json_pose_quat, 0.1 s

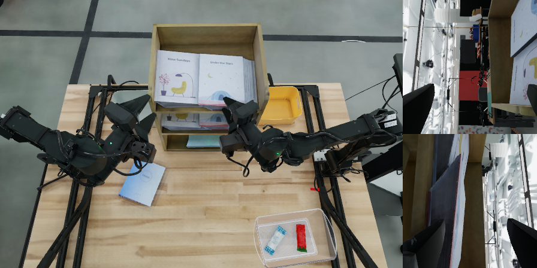R 78 -56 372, 83 55 -1, 1 0 100, 54. L 19 138 466, 83 -56 0, -1 0 -100, 79. Camera -304 10 1029, 41 1 -91, 0 -100 -1
{"right": {"position": [0.078, -0.056, 0.372], "rotation": [0.333, 0.337, 0.625, 0.621], "gripper": 0.054}, "left": {"position": [0.019, 0.138, 0.466], "rotation": [0.329, -0.334, 0.625, -0.625], "gripper": 0.079}}

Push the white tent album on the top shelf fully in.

{"right": {"position": [0.083, -0.056, 0.373], "rotation": [0.335, 0.335, 0.623, 0.623], "gripper": 0.055}, "left": {"rotation": [0.328, -0.334, 0.625, -0.625], "gripper": 0.080}}
